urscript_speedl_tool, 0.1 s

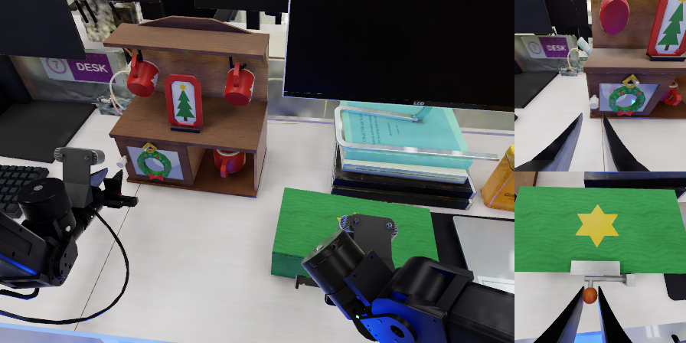R 146 517 258, 11 79 60, 98 0 -18, 18. L -292 518 485, 15 21 96, 99 0 -16, 31. Camera 607, 0 72 69, 100 0 0

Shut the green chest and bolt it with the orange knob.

speedl(in_tool([0.001, 0.021, 0.001, 0.00, 0.00, 0.00]), a=5) # right
rq_move(241) # right
speedl(in_tool([0.000, 0.000, 0.000, 0.00, 0.00, 0.00]), a=5) # left
rq_move(164) # left
